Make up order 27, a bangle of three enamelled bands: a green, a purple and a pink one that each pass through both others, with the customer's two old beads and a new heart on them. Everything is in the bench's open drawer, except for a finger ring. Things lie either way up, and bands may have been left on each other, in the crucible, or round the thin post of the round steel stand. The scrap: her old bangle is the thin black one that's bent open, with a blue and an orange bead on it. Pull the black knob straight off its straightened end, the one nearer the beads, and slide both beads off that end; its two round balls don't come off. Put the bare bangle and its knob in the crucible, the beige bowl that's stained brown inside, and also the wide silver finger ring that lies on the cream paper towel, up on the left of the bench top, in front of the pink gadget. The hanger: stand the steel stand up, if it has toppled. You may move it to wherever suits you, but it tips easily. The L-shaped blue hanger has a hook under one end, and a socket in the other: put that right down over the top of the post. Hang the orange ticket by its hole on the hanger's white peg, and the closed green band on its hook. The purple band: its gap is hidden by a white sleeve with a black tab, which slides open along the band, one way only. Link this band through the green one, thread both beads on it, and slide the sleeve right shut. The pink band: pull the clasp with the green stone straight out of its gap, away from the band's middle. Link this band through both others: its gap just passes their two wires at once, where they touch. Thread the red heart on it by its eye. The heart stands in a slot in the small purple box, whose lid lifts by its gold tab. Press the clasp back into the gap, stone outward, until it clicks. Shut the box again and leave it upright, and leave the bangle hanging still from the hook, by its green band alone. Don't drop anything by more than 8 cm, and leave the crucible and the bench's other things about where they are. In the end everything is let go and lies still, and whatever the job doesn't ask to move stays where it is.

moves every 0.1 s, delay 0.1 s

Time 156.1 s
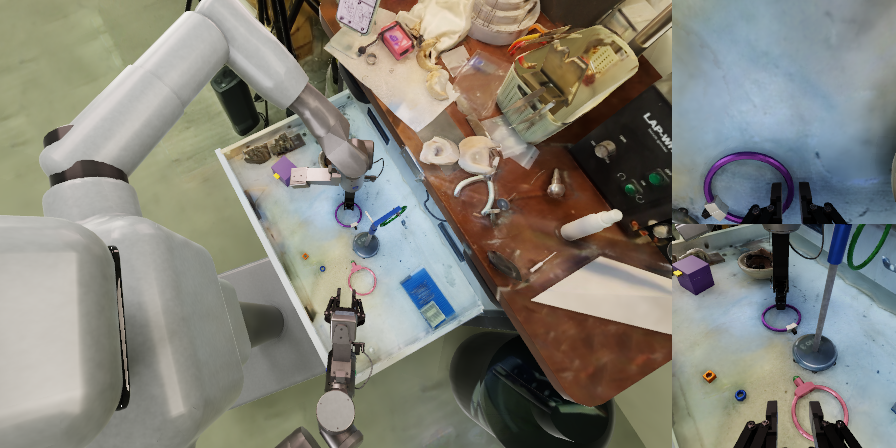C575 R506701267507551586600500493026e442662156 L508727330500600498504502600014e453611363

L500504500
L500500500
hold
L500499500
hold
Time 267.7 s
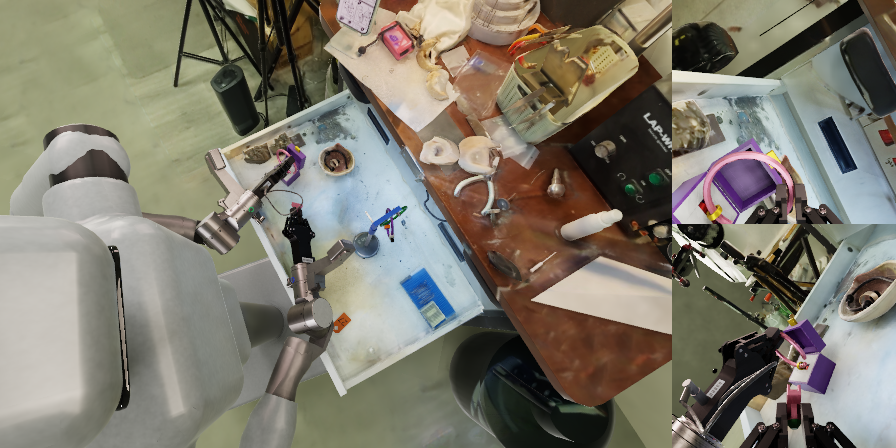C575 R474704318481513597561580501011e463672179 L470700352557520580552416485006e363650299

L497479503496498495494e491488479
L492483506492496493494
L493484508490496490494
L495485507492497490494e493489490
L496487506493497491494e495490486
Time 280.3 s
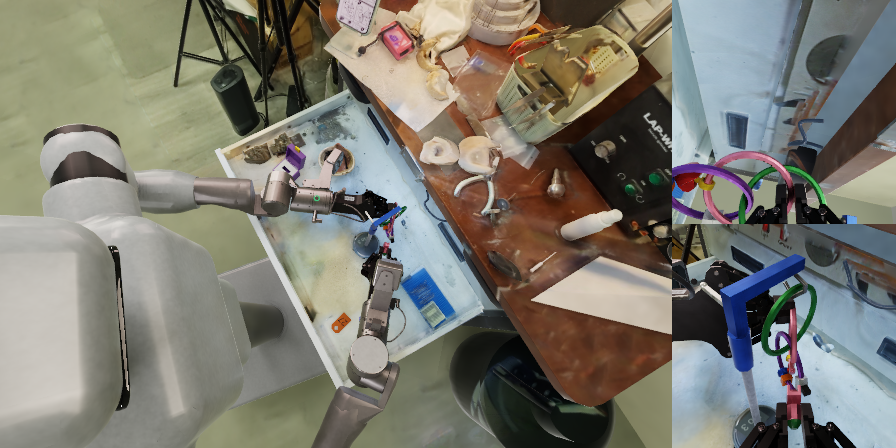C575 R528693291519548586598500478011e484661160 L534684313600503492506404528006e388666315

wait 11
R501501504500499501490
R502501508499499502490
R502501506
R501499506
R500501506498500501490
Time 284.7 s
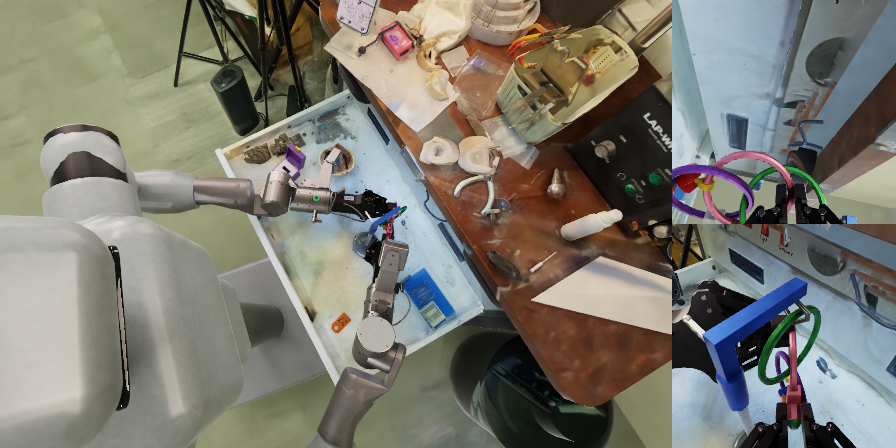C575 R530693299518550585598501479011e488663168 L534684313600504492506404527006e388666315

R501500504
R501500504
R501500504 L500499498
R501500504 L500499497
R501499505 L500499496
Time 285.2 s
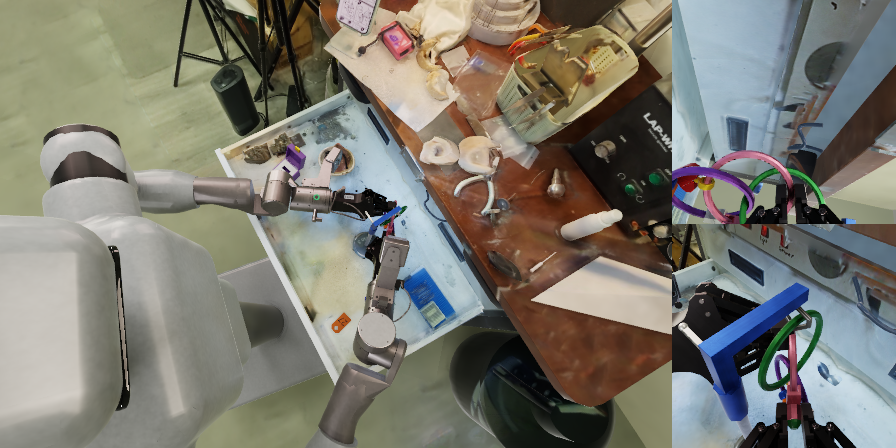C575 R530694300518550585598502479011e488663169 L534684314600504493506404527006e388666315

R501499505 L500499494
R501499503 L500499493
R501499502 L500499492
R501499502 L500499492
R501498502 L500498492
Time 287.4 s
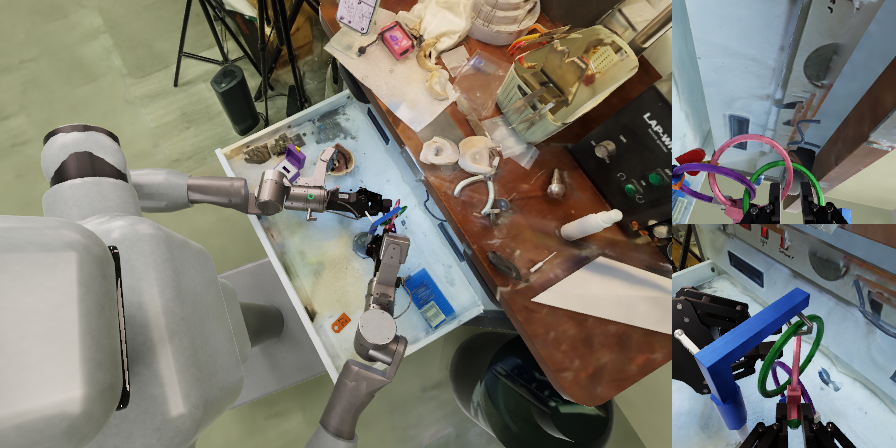C575 R531694302518550585598502479011e488664171 L530684314600504493506404528016e384664315

R500503500 L488499500
R499505499 L490499501
R499504500 L492499500
R499504500 L493499500
R500503500 L494499500
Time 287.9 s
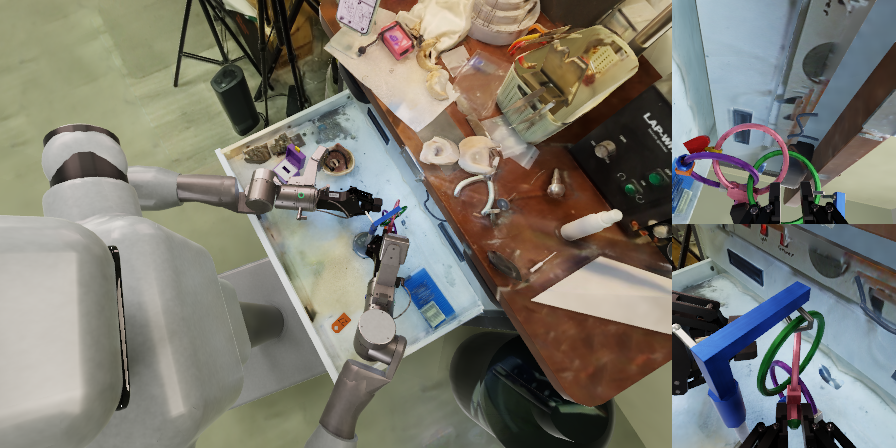C575 R531695302518550585598501479011e488664171 L525684315600504493506404528016e380662315

R500504499 L497499500
R499506499
R499507500
R499505500
R499502500
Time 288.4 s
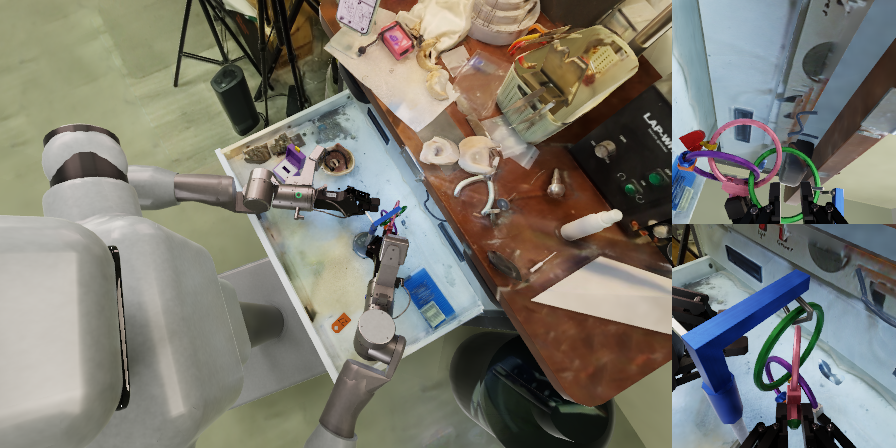C575 R531697302518550585598501478011e488664171 L524684315600504493506404528016e379661315

hold
hold
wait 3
R499500500500500501514
R500500500500500501510
R500500500500500500507
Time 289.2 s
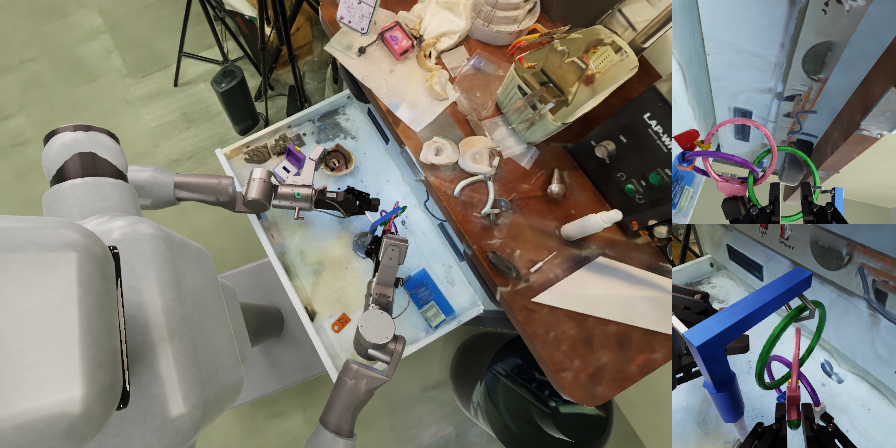C575 R531697302517550585598502479016e488664171 L524684315600504493506404528016e379661315

hold
hold
hold
hold
hold
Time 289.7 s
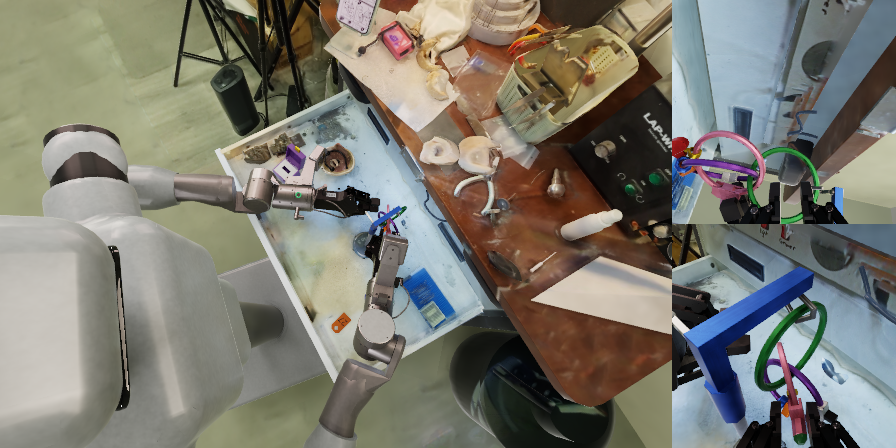C575 R531697302517550585598502479020e488664170 L524684315600504493506404528016e379661316

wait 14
R497501487 L494502504503501504483
R495501474 L489503508507503508483
R502496468501497500500 L486503513509504509493
R509490469503493500500 L485503514509504509500
R515489473503494499500 L486504512508503509500
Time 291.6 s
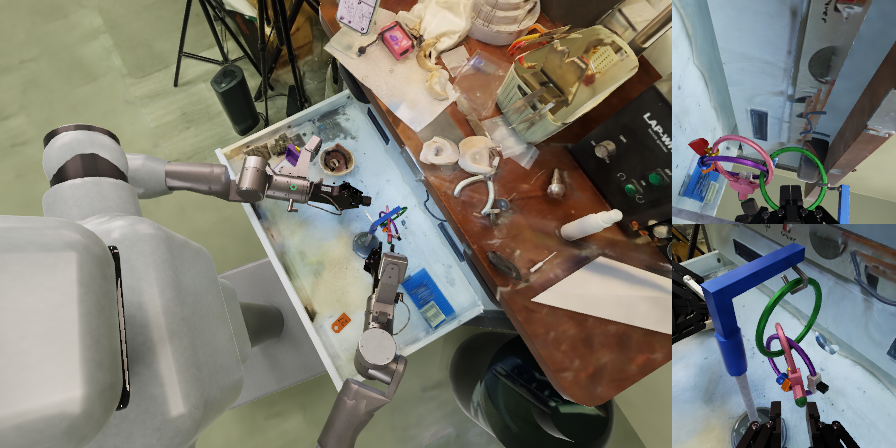C575 R530696292514549586598503483020e487661162 L519686318598516489517403518000e375657321

R521487476503494499500 L487503511508503509500
R524484477504492499500 L486503512508504509500
R528484478504493498500 L487503513508504508500
R527485478504493498500 L486504512508504509500
R526483478505492499500 L485504512509504510500
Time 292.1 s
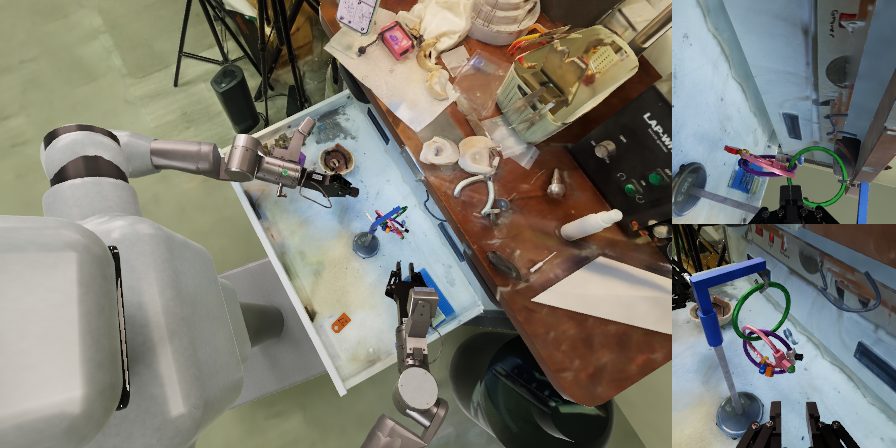C575 R538690282503543590600502495020e492653154 L513687323594532486532406505000e372650328

R527484478504493499500e509494500 L487502512509504509500
R526485480504494498500e509496503 L484503514509504510500
R523485482505494498500 L481505516511505512500e496484515
R515490490503497499500 L479505518513506513500
R509496496 L480504518512506513500
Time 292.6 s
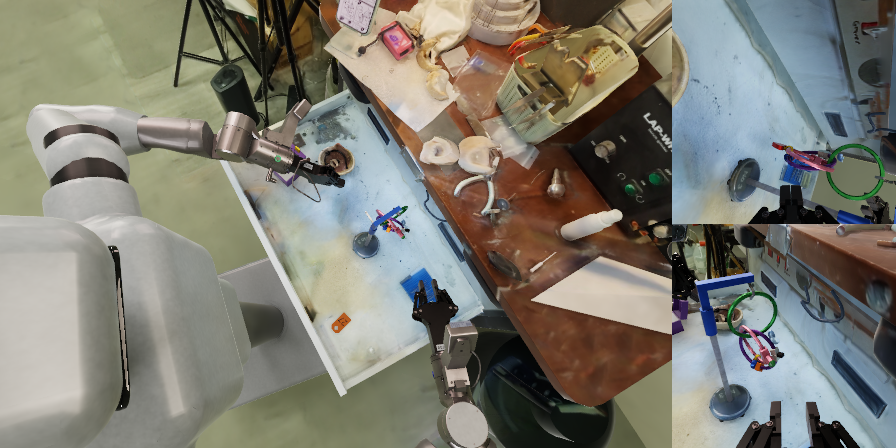C575 R550682271490535593599500510020e497650154 L503691330583554486552416484000e370641337

R501498500 L480505518512506513500
L480505518513505513500
L479505518512505514500
L480504517512506514500
L480504518513506513500
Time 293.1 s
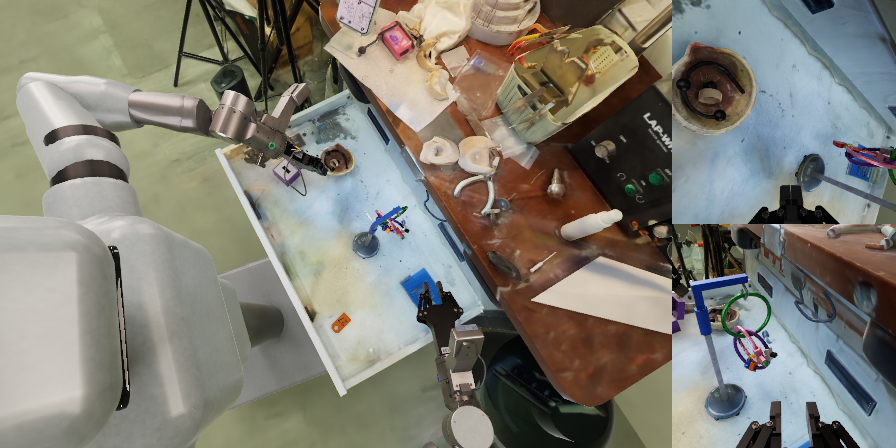C575 R551682271491534593599500510020e498649154 L493694338567574491567435465000e370633345

L480504517512506513500e507489513
L480505517512506514500
L482504518512506513500
L481504517512506513500
L481504516511505512500
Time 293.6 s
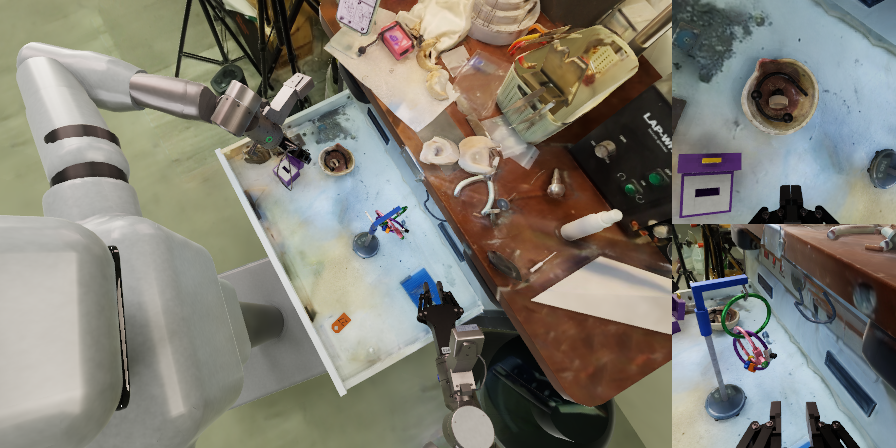C575 R551681271490534593599500510020e498649154 L481697348543590505576467444000e375625354

L489503509506504508500
L491503508505503507500
L489503511507503507500
L490503509506503506500
L491503507505502505500e510482511
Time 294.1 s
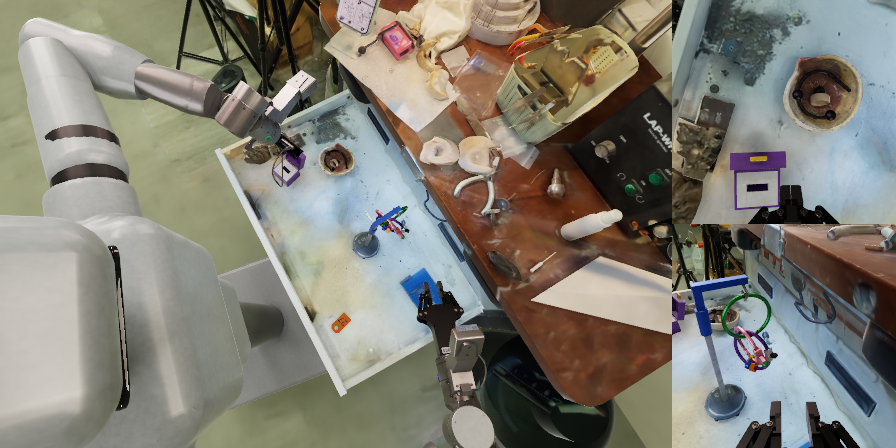C575 R551681271490534593599500510020e498649154 L475698353530594514576486436000e380619360

L494502504503501504500e509483510
L495501504503501504500
L495501505503501503500
L495501505503501503500
L494502505503501503500e507489506
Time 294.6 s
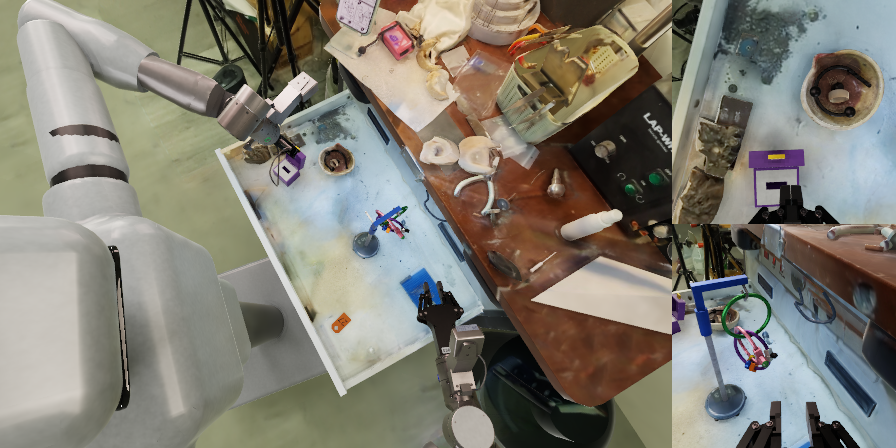C575 R551681271490534593599500510020e498649154 L472699355524595519574495433000e384614363

L495502505503501504500
L496501504502501503500
L498501504e500500500
L499501502
hold
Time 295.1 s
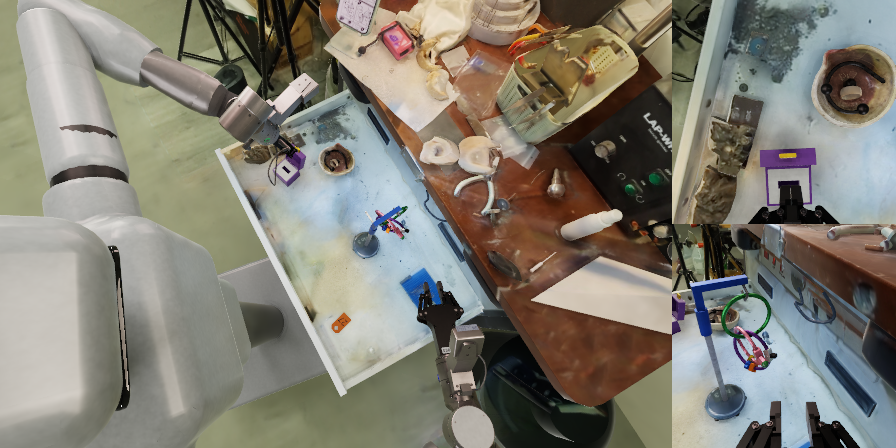C575 R551681271490534593599500510020e498649154 L470699356520596521573500432000e387610366

hold
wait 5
L509505509
L518510519
L519515525
L517520524502500501500
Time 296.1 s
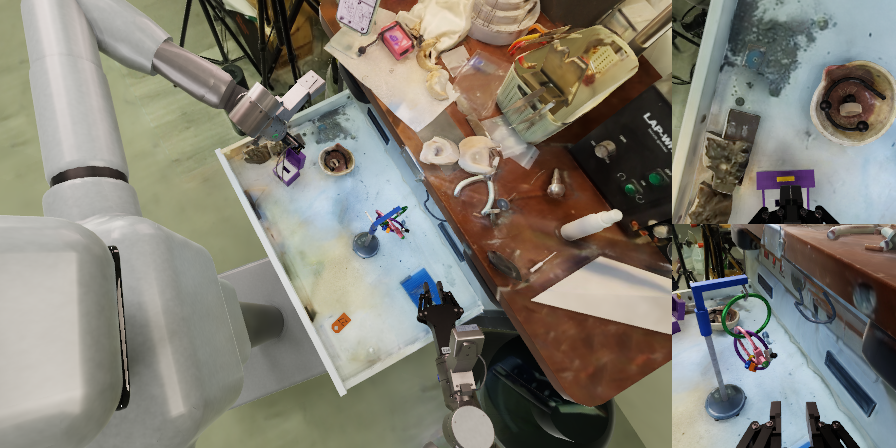C575 R551681271490534593599500510020e498649154 L475702361521596520574498433000e395603369

L505525513
L498526502e523501503
L489511491498500502500e496511501
L486495485497500503500
L487489482496500502500
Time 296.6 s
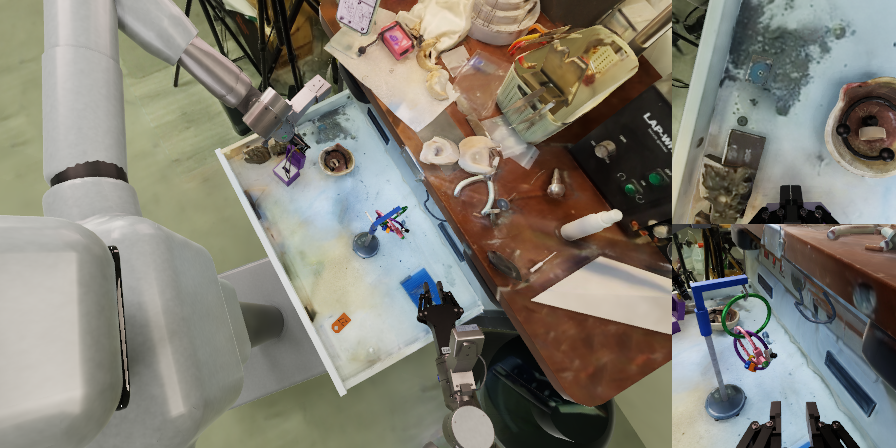C575 R551681271490534593599500510020e498649154 L476711364519596521574500433000e409595372

L487490480496500502500e474514496
L485496480495500503500
L486499480495500503500
L492500488497500502500
L493503489
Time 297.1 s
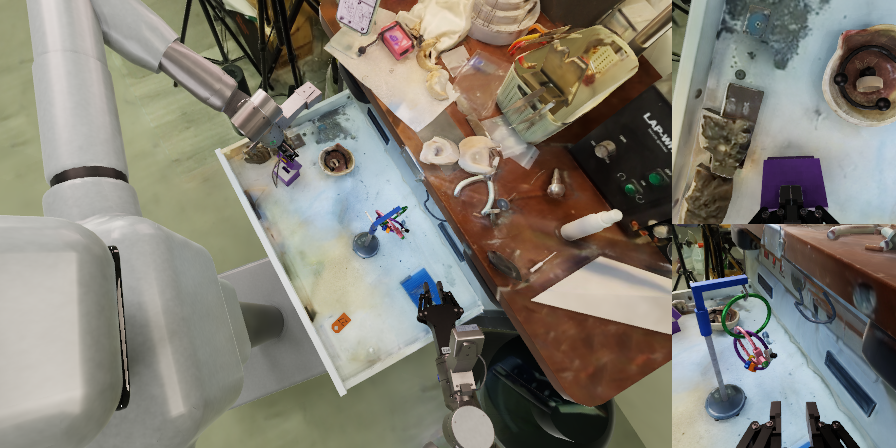C575 R551681271490534593599500510020e498649154 L468708356513598515574500433000e398600370

L491506488499500501500
L489507487
L493504492
L495505494
L496506494
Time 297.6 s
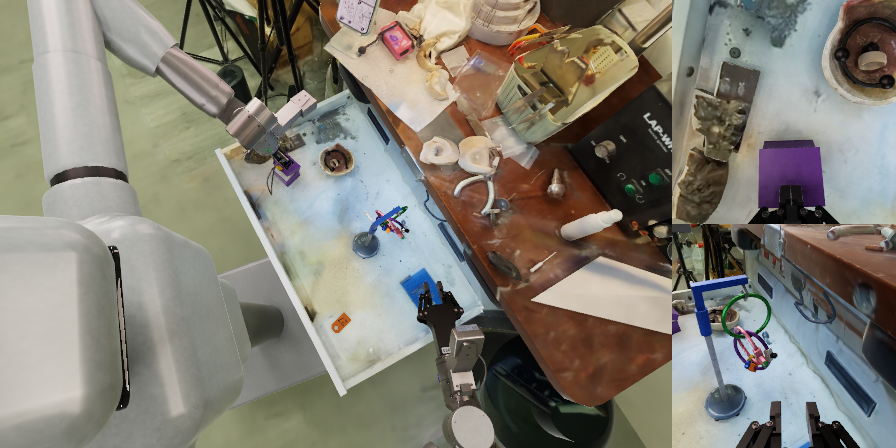C575 R551681271490534593599500510020e498649154 L465710351512598514574500433000e398600370

L495506494
L496505495e500502500
L496505495e500503500
L496505495
L497504495
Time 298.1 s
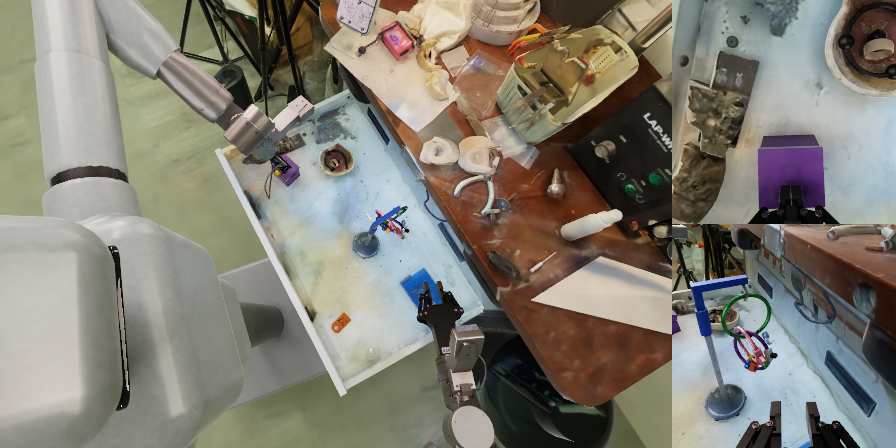C575 R551681271490534593599500510020e498649154 L463713350512598514575500433000e400600371

L499502496
L499501497
L499500498
hold
hold
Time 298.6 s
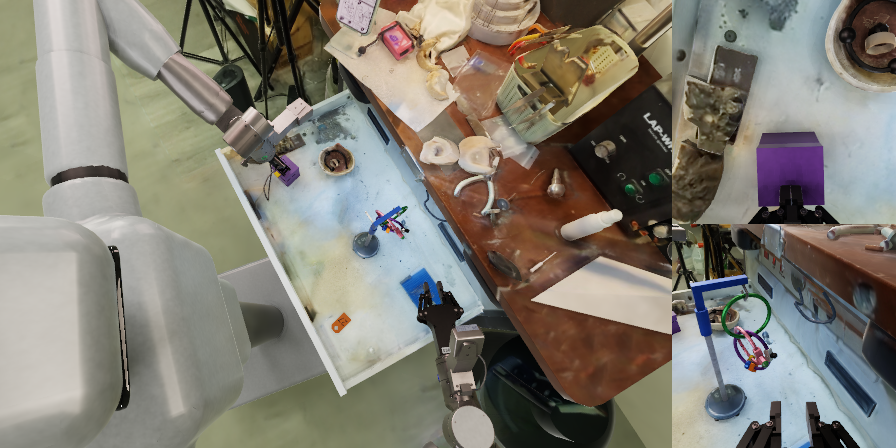C575 R551681271490534593599500510020e498649154 L462713349512598513575500433000e401600371

hold
L499502498
L499503498
L499504498
L498504499
L498504499
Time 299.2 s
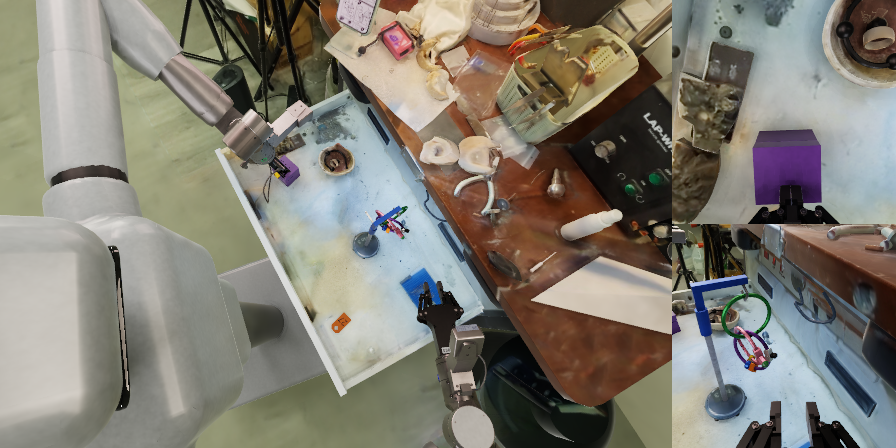C575 R551681271490534593599500510020e498649154 L462714348512598513574500433000e402600371

L498505499
L499503500
L500500500
hold
L500499500
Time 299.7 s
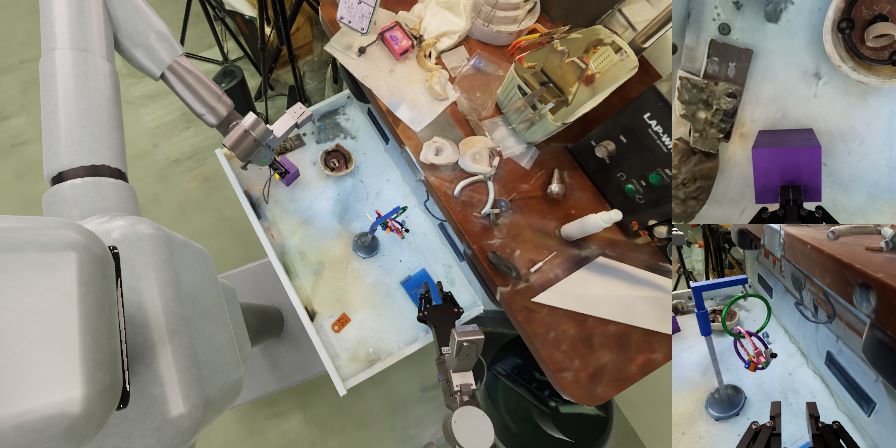C575 R551681271490534593599500510020e498649154 L462715347512598513574500433000e404599372

L500498500
hold
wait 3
L506489505501502498538
L512479509502503497538
L516482508505506491528
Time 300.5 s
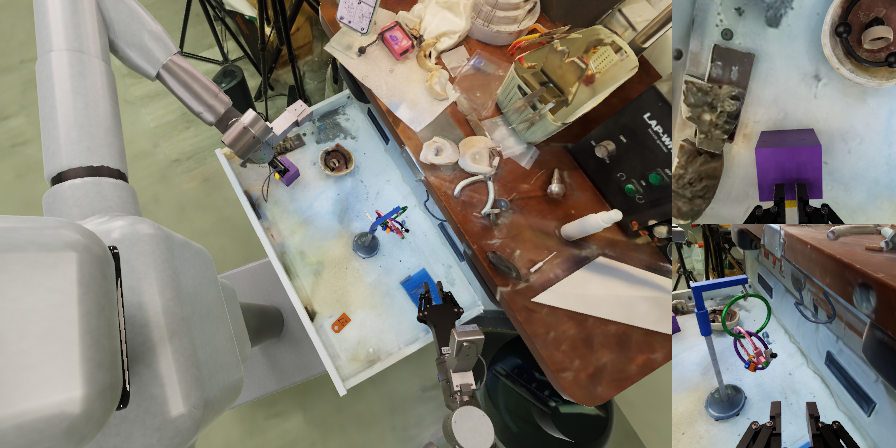C575 R551681271490534593599500510020e498649154 L462712349513598514573500431018e399601370

L518488507508510486509
L511494501506510487500
L509495501506510488500
L509495502507510488500
L509495502507510488500
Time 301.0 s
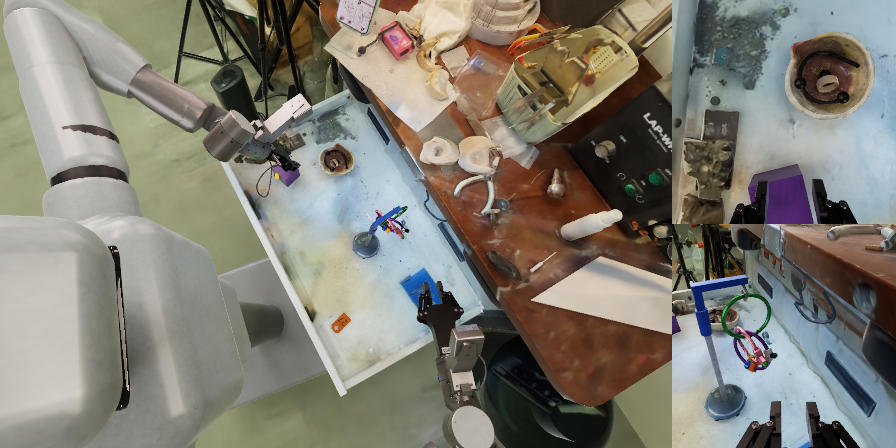C575 R551681271490534593599500510020e498649154 L471706353538589523558496419037e382609363

L508496503507510488500
L508496504507510488500
L510497501507511488500e481506484
L512497498507511488500e486508488
L517499487505509489500
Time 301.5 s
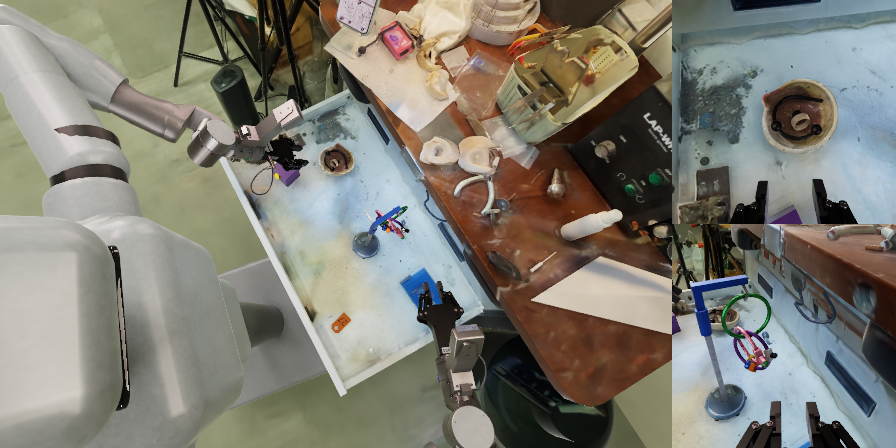C575 R551681271490534593599500510020e498649154 L478703353563574524538498407037e372611356

L522500478504509491500
L520501477503509493500
L519501477502507495500
L520502474502506496500
L524500471501506496500e497539485
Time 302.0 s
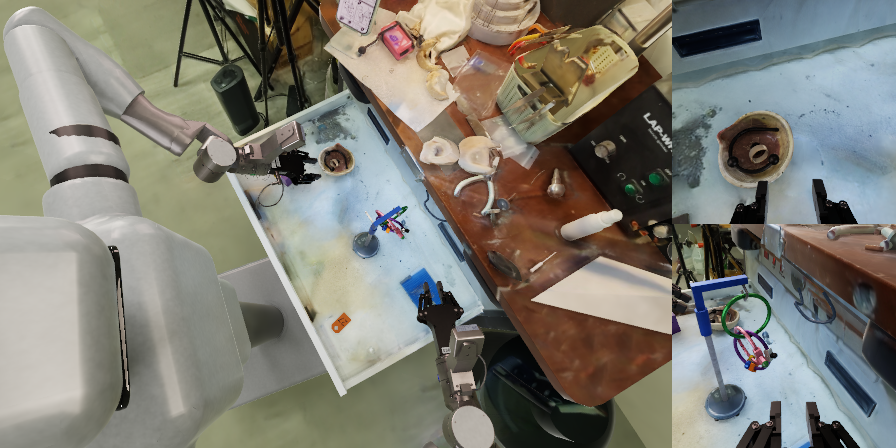C575 R551681271490534593599500510020e498649154 L488702343576563518524500403037e378617359

L516500481500503497500
L516499480501506498500
L517502473502510500500
L518501470502510500500
L513500474504513502500
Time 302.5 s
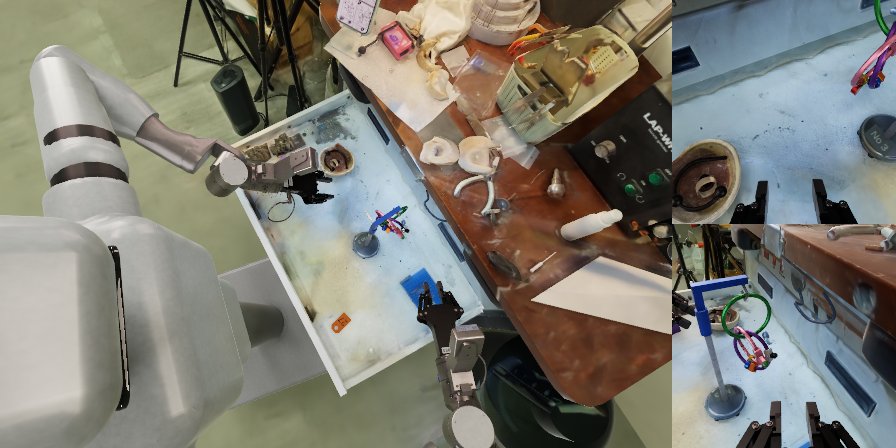C575 R551681271490534593599500510020e498649154 L496703331579561511512502401037e378629355

L509501475505516504500
L505500480506517505500
L503499482505517506500
L502499484506517506500
L502499484507517506500
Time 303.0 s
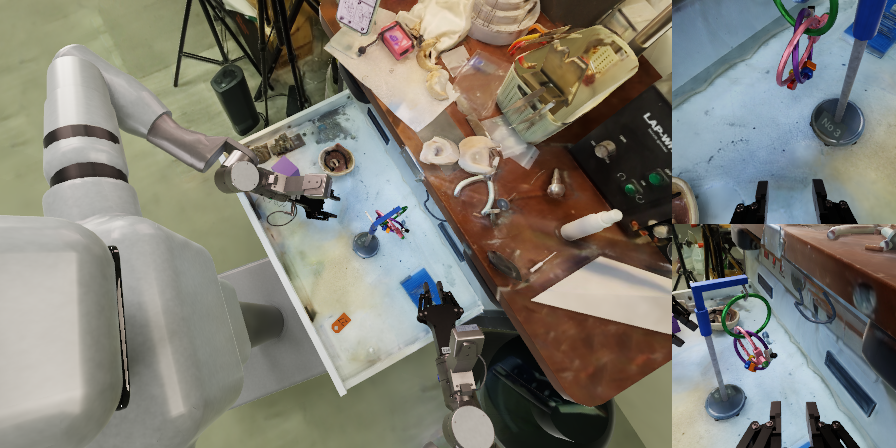C575 R551681271490534593599500510020e498649154 L499704319574567494484509402037e384632357

L501499483506517507500
L502498483506517506500
L503498484506517505500
L503499483506517506500
L503499484506517506500
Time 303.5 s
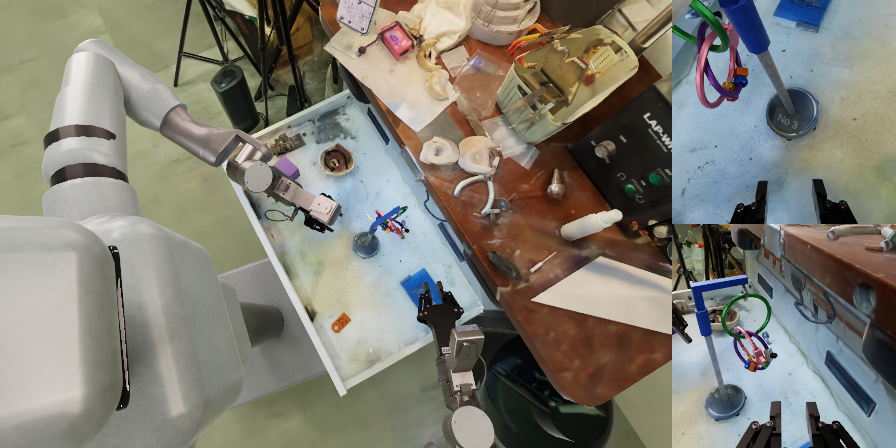C575 R551681271490534593599500510020e498649154 L499705309559578480449516415037e392633361

L504499484505517506500
L503499484506517506500
L504499484506517506500
L504499483506517506500
L504500484506517506500
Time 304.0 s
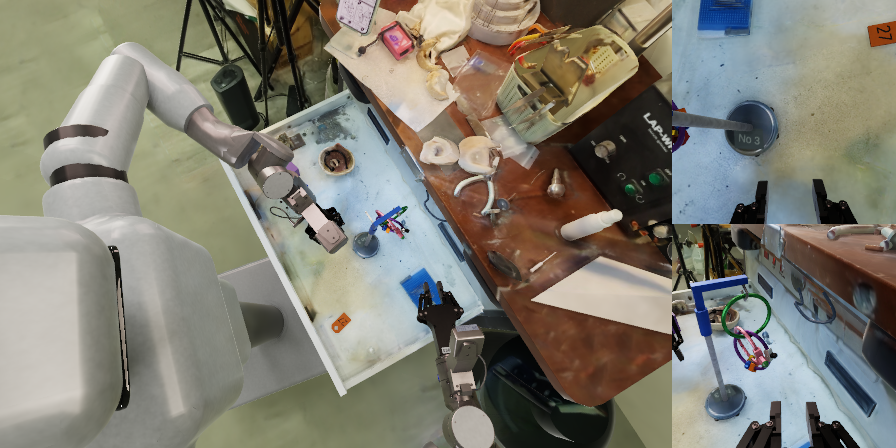C575 R551681271490534593599500510020e498649154 L499705301542586472426515435037e404636363

L503499483506517506500
L503499484506517506500
L503499484506517506500
L504500485507517506500
L504501484506517506500
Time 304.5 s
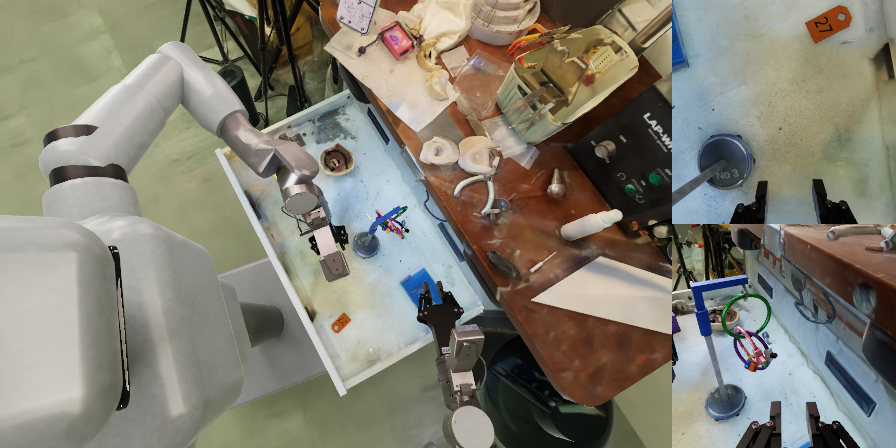C575 R551681271490534593599500510020e498649154 L499706291519594472406509466037e426636363

L504501483506517506500
L504502483505518504500
L505503481505519503500
L505506480504519503500
L507506478503519502500
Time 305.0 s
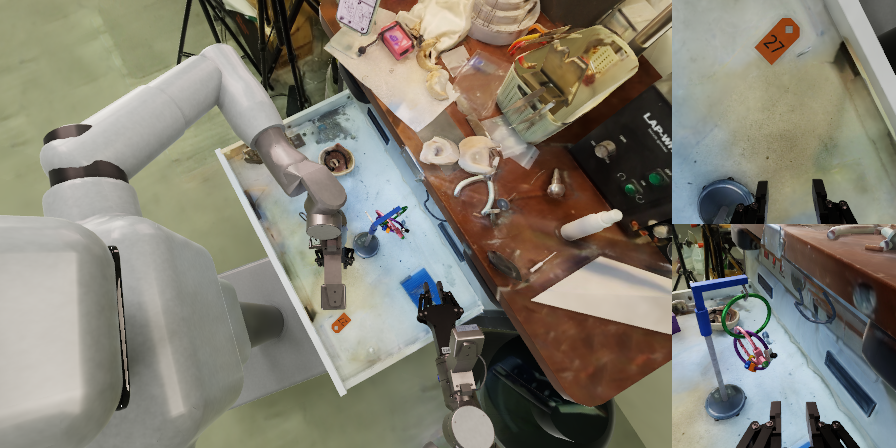C575 R551681271490534593599500510020e498649154 L500707281502597477400502498037e447633359

L508508478502519501500e536487483
L508509477501520501500e535485482
L509510479502520500500
L508510478501519500500
L507510477500519500500
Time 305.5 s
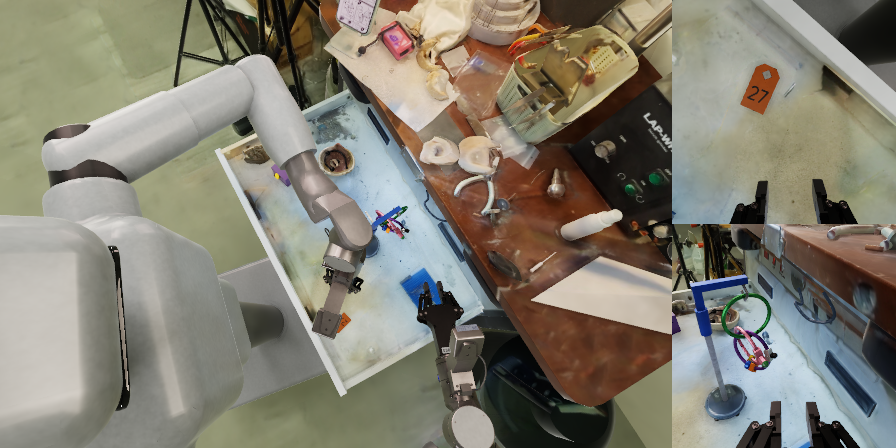C575 R551681271490534593599500510020e498649154 L503710270493598480405500531037e463629350

L508509479501518500500e527487476
L506506487501511500500e522483483
L507505492501509499500
L505506491501510499500
L504505488501510500500
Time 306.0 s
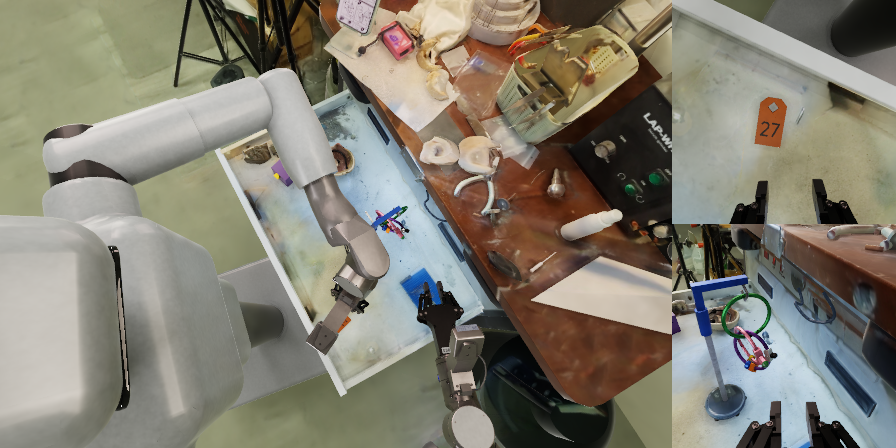C575 R551681271490534593599500510020e498649154 L506714260488598483417500556037e474625340

L503504491500508500500e513489486
L503503495500504500500e510486491
L503502499502504499500
L503502497501505500500
L502502495500505500500
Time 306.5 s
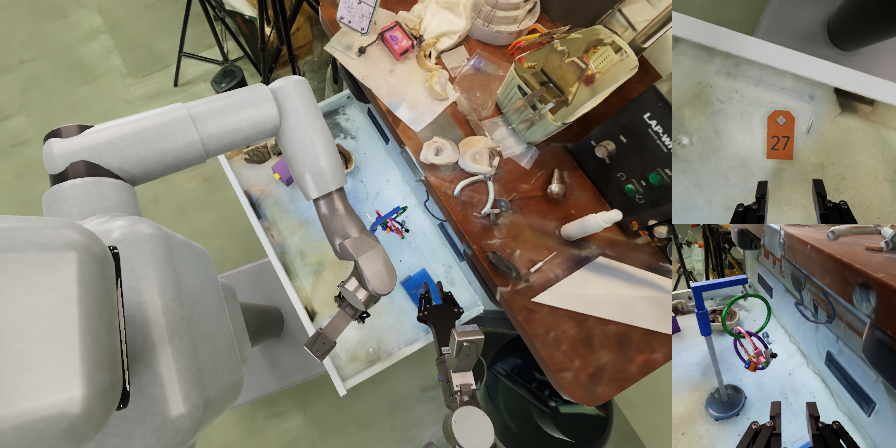C575 R551681271490534593599500510020e498649154 L507716256487598484423500564037e479622335

L503503496500504500500
L502503495500504500500e507491490
L501503497500503500500e507490491
L502501501
L501500501
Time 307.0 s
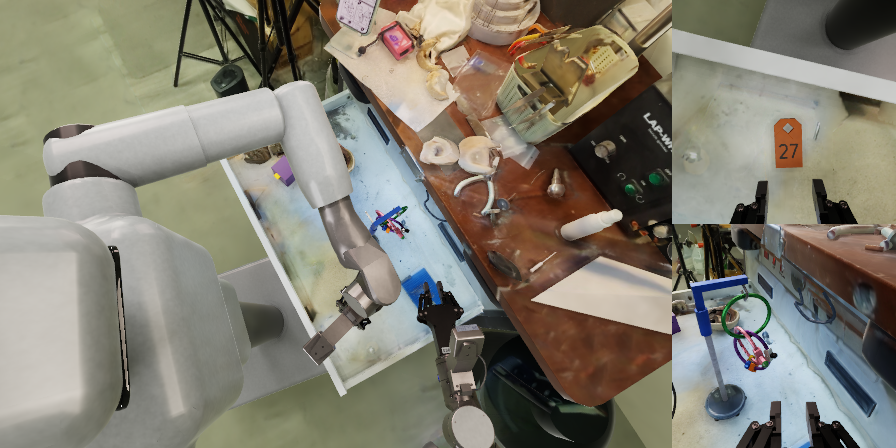C575 R551681271490534593599500510020e498649154 L508717254485598485429500570037e481619331

L501500500
hold
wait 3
L499502499
L498504498
L497505498
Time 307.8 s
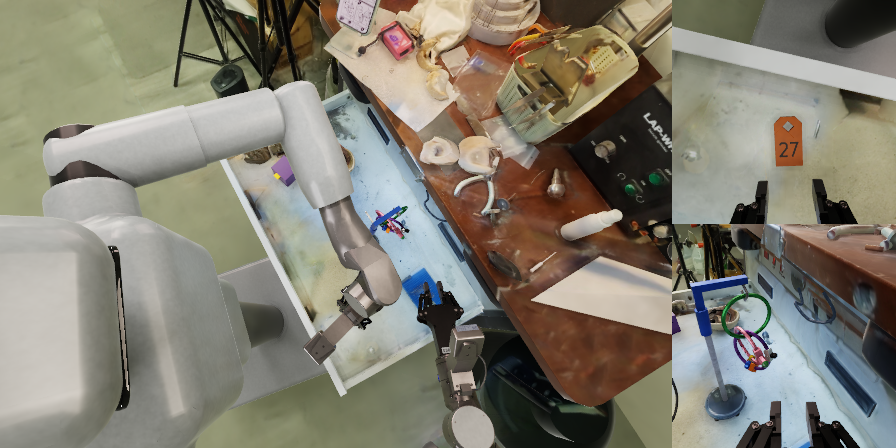C575 R551681271490534593599500510020e498649154 L508717253485598485429500570037e482619330

L497506498
L497506498
L498505498
L498505498
L498506497
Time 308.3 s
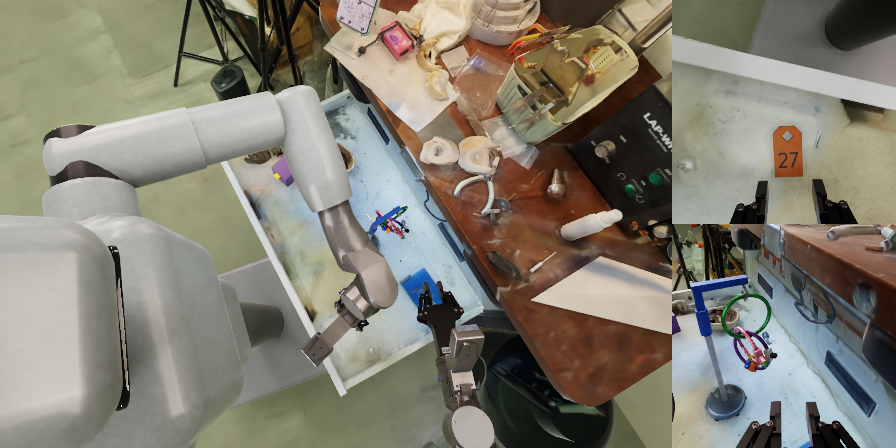C575 R551681271490534593599500510020e498649155 L507719252485598485429500570037e482621329

L497506497
L498506498
L498506498
L498505498
L498506498
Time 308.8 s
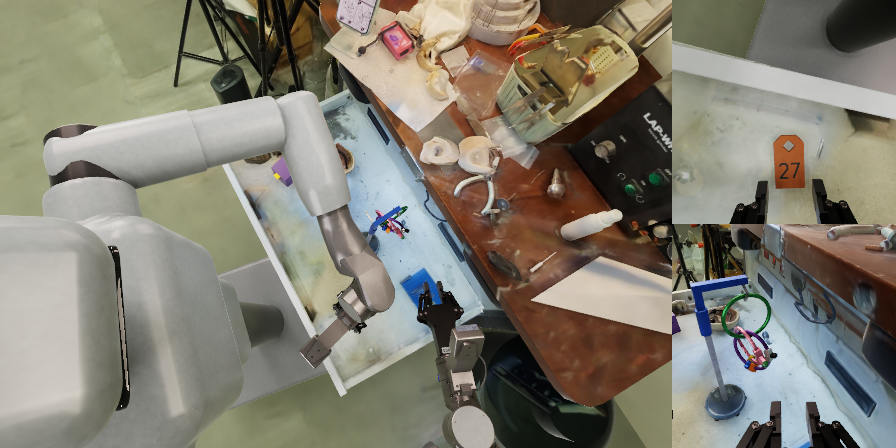C575 R551681271490534593599500510020e498649155 L505722251485598485429500570037e482622328

L499507499
L499506500
L499506500
L500507499
L500506499
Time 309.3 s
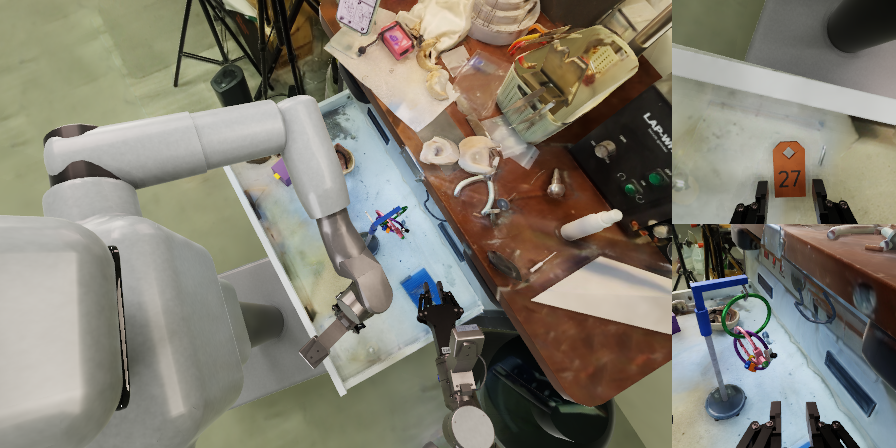C575 R551681271490534593599500510020e498649155 L505725251485598485429500570037e481624327

L500505500
L500505500
L499506500
L499506500
L500500500
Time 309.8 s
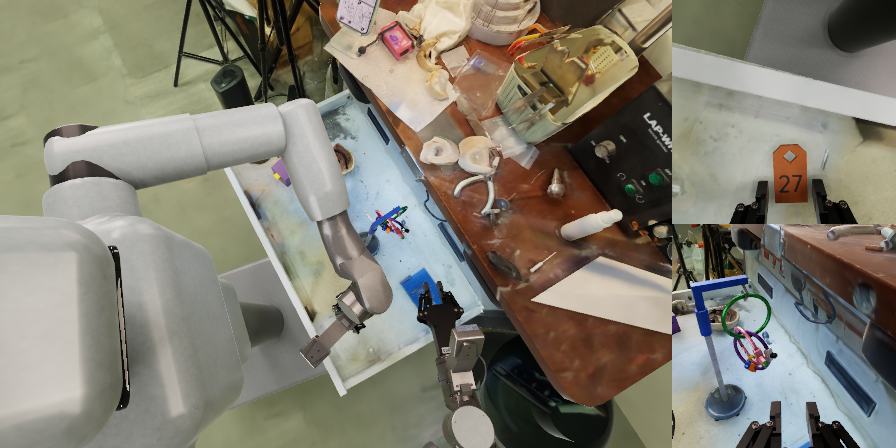C575 R551681271490534593599500510020e498649155 L505727251485598485429500570036e481625327

hold
L500499500
hold
L500500500500500500463
L500501500500500500462
L500501500500500500474
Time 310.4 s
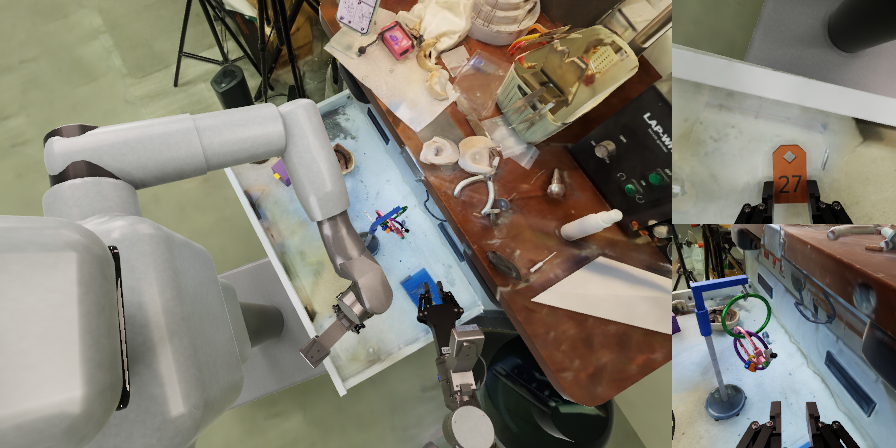C575 R551681271490534593599500510020e498649155 L505727251485598485429500570026e481624327

L500500500500500500474
L500500500500500500474
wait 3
L500485501
L500469502499499500490
L504456510492495499490
L505453520486492499490
L506454528484490499490
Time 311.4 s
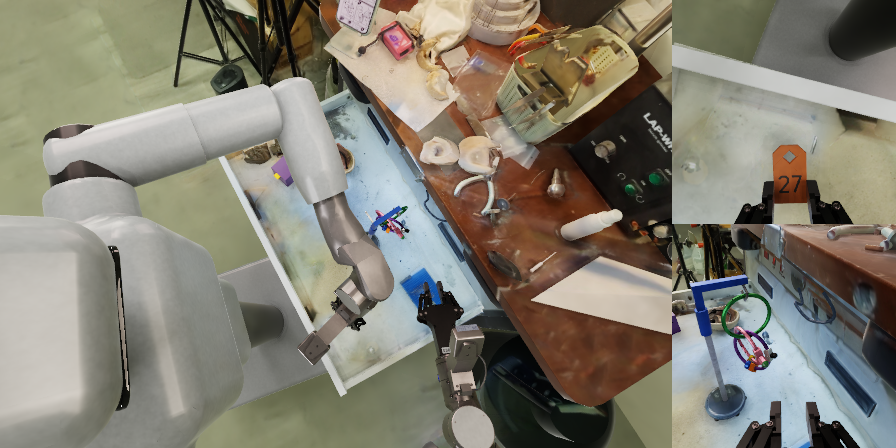C575 R551681271490534593599500510020e498649155 L505714253485596478426504567026e478620336

L505455528483490499490
L505456528483490499490
L505456529483489499490
L505457528483489498490e448499536
L505459528483489498490e449501530
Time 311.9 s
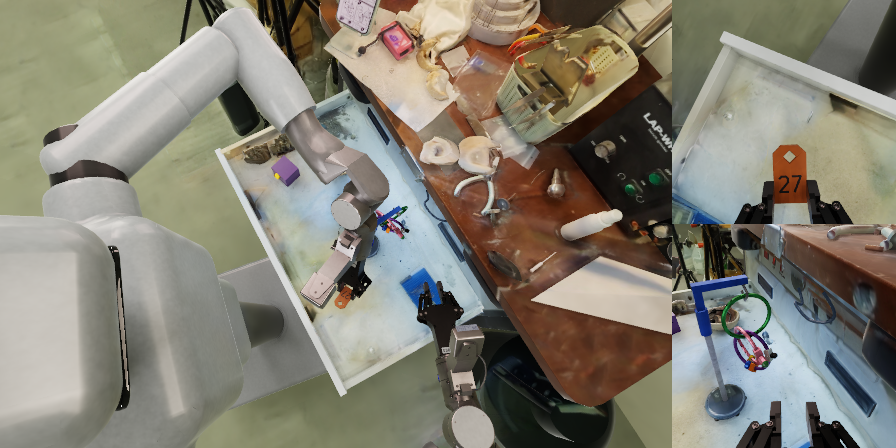C575 R551681271490534593599500510020e498649155 L506694266492586450416521551026e459614359

L504466526483489500490
L505471526483489499490
L504477525483489499490
L503481525484489500490
L504484525484489500490
